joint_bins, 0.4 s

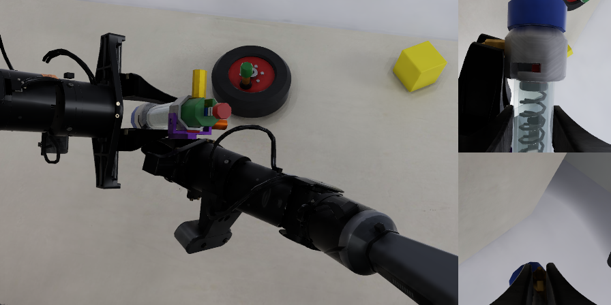R joints 43 96 -46 -45 -35 -96, 284 71 214, 41 85 -32, -45 49 74, 11. L joints -19 77 -55 -55 40 -68, 295 55 272, 40 -71 -58, 87 8 49, 30. Camera 10 -61 722, 48 7 -87, 14 -99 0

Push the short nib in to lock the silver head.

129 131 127 125 129 128 67 127 128 128 128 127 127 0
